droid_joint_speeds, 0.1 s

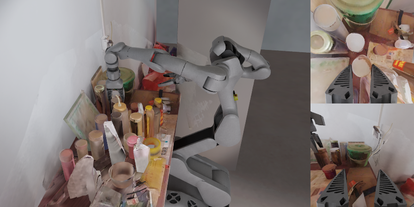R joints -144 1 9 -165 8 -23 -7, 350 -317 179, 92 -17 -36, -16 -98 7, 119. L joints -37 -9 130 -38 -64 43 -69, 603 -28 178, 1 -11 -99, -99 -16 1, 74. Camera 124 1501 1234, 12 -82 -56, -99 -15 0

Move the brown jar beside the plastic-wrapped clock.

[0.00, 0.00, 0.00, 0.00, 0.00, 0.00, 0.00, 0.01, 0.05, 0.07, -0.20, -0.08, 0.21, 0.06, 0.05, 0.42]
